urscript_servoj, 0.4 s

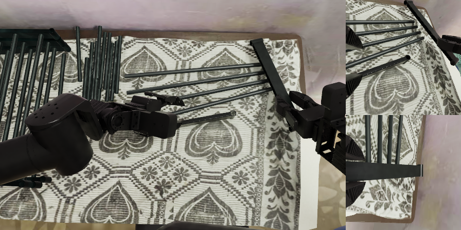R joints 12 -32 -10 -135 -48 66 -1, 429 -239 68, 69 33 -64, 33 -94 -13, 34. L joints -52 63 -70 -138 16 42 -33, 370 51 107, 25 -60 -76, -91 12 -39, 41. Camera 166 28 851, 26 5 -96, 3 -100 -4
servoj([0.2153, -0.5596, -0.1818, -2.3591, -0.8301, 1.1601, -0.0197]) # right
rq_move(162) # right
servoj([-0.9101, 1.1026, -1.2156, -2.4132, 0.2710, 0.7279, -0.5847]) # left
rq_move(145) # left

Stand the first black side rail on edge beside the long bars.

servoj([0.0480, -0.6188, -0.1390, -2.2667, -0.9928, 1.2883, 0.1673]) # right
rq_move(255) # right
servoj([-0.9048, 1.1454, -1.2760, -2.3670, 0.0631, 0.4198, -0.5511]) # left
rq_move(141) # left
